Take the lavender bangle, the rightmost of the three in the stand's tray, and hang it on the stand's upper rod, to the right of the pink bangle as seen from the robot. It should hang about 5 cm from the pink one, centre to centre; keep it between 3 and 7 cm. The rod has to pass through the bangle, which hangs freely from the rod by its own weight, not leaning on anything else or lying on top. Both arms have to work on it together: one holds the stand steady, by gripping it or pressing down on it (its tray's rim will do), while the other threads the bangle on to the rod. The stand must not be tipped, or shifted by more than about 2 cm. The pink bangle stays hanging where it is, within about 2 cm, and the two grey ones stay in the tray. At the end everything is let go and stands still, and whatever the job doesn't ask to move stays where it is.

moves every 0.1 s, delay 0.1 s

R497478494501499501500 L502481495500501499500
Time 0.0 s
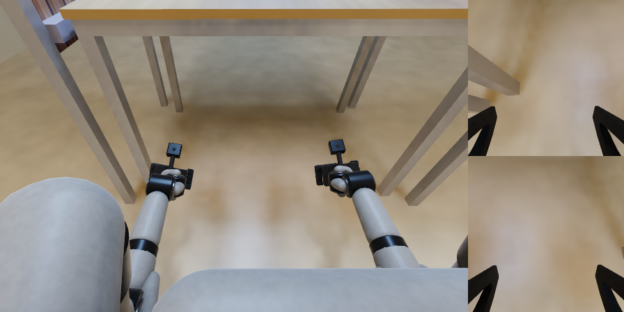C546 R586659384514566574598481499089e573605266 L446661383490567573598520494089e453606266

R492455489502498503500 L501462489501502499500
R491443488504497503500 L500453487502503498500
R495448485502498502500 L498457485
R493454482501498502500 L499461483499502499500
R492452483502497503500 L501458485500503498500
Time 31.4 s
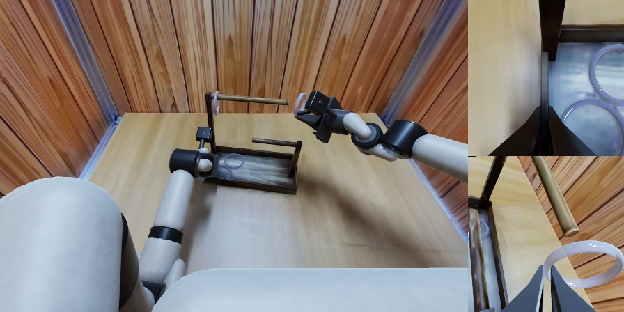C546 R542598382436534568542442569006e611558274 L477646381511575566599500483007e462606269

R476495502
R475497503
R473498503
R470496503
R469496504
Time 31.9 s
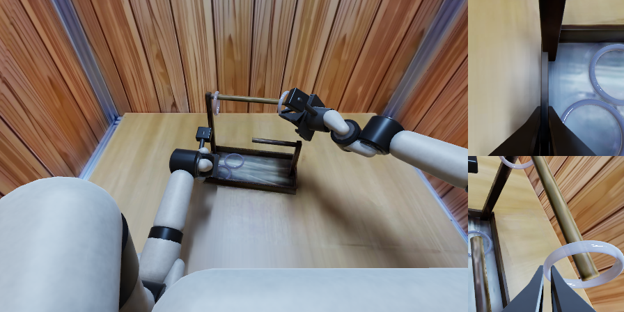C546 R530597384436535568542442570006e607562278 L477646381511575566599500483007e462606269

R467497504501499502494
R465497504502498503494
R467500505503497504494
R466500505504497506494
R467500503504496508494
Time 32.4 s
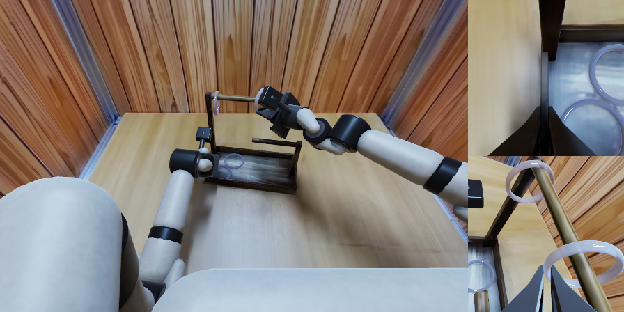C546 R514596387432530567542441569006e599569284 L477646381511575566599500483007e462606269

R468501501504495509494
R481504500502497505494
R484504500502496505494
R484502501503495506494
R486504501502496505494
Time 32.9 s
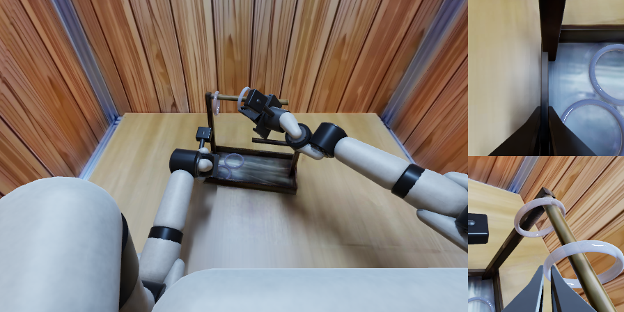C546 R503596388425517563544441568006e591575287 L477646381511575566599500483007e462606269

R488504501502496504494
R490502502502496504494
R490503501501497503494
R491503500501497503494
R493504501501496503494
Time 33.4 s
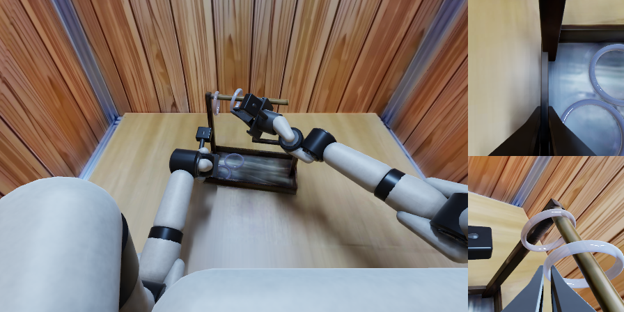C546 R497597389420510559543442569006e585579289 L477646381511575566599500483007e462606269

R495506501501495503494
R495506501500495502494
R496504500
R498500499e497504498
R499499499
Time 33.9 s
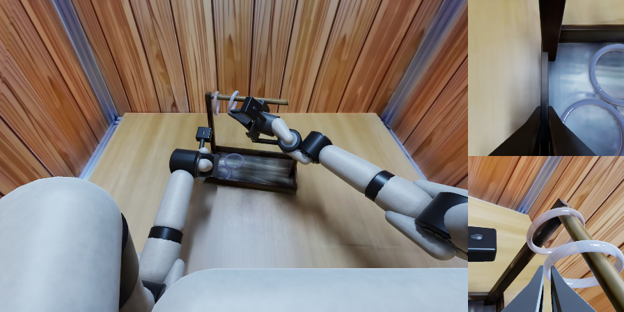C546 R496600389416507554541443571006e582581290 L477646381511575566599500483007e462606269

R498500498
R497501498
R498500499
hold
hold
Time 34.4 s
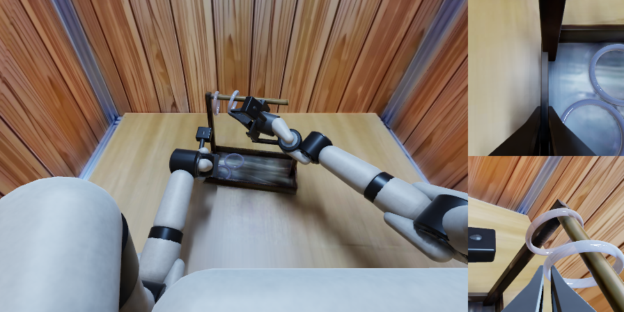C546 R496599389416506554541443571006e581582290 L477646381511575566599500483007e462606269

hold
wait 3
R500500500500500500524
R500499500500500500524
R500499500500500500518
hold
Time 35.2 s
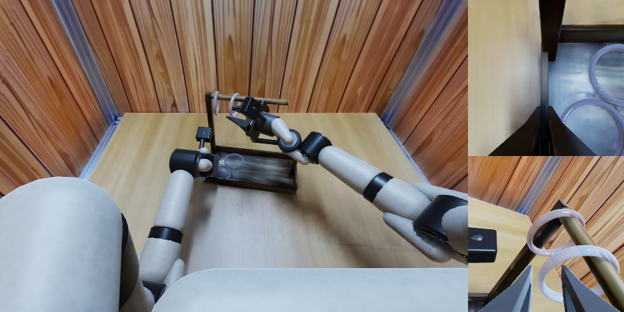C546 R496600389416506554541443571027e581582290 L477646381511575566599500483007e462606269

hold
hold
hold
R503499498 L500499500500500500530
R506498495 L500499500500500500530
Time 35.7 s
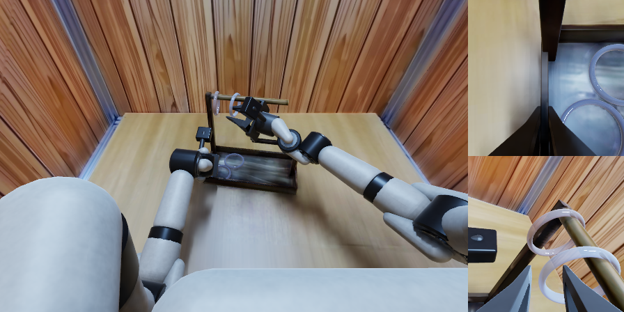C546 R496599389416506554541443571028e582582289 L477646381511575566599500483010e462606269

R509498494 L500499500500500500522
R513501495
R512501493
R510498491
R510497488 L499494496
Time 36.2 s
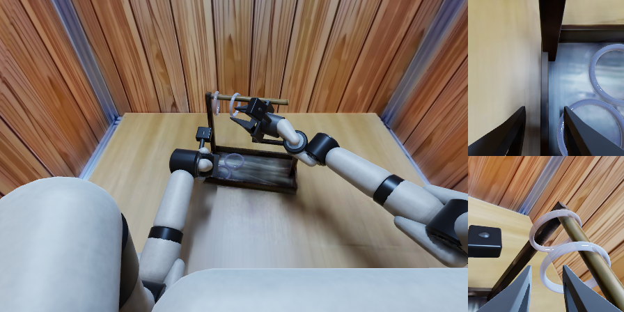C546 R499598386416506553540442571028e586582287 L477646381511575566599500483035e462607269

R511498487 L498489492
R511499486 L498483487
R511498485 L497485481
R510496483 L495486480
R509496484 L494487483
